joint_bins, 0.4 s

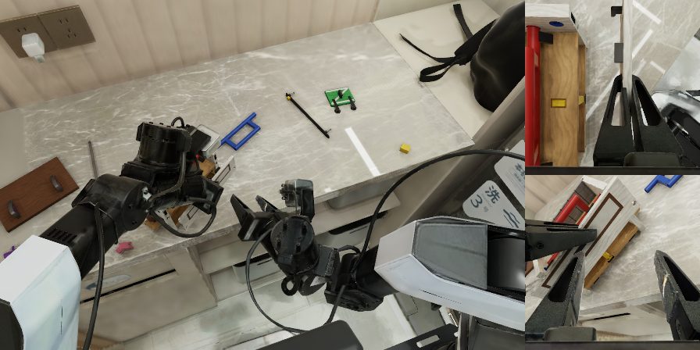R joints 51 110 -39 -57 -35 47, 357 -54 118, 93 24 -28, 2 -79 -61, 56. L joints -38 125 -108 30 -8 13, 416 -2 114, 38 -51 -77, -79 -62 2, 6. Camera 81 10 675, 49 -16 -85, -31 -95 0

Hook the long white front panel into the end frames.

127 127 128 128 129 126 141 131 128 127 129 128 133 0
